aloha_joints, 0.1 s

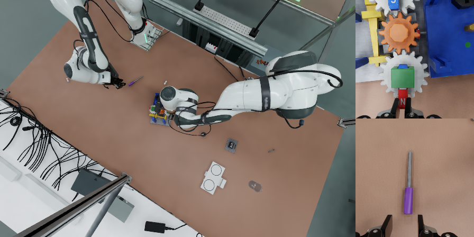R joints -14 17 27 -127 9 121 -151, 421 -379 81, -43 17 -89, 37 93 0, 36. L joints -6 39 -46 -105 34 127 6, 425 63 88, -2 1 -100, -97 -26 2, 11. Camera 594 201 971, -16 -10 -98, -51 86 -1
[-0.101, 0.673, -0.805, -1.839, 0.600, 2.212, 0.108, 0.13, -0.245, 0.304, 0.465, -2.210, 0.152, 2.103, -2.637, 0.40]

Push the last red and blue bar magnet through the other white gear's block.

[-0.130, 0.687, -0.791, -1.818, 0.616, 2.226, 0.072, 0.00, -0.245, 0.304, 0.465, -2.210, 0.152, 2.103, -2.637, 0.40]
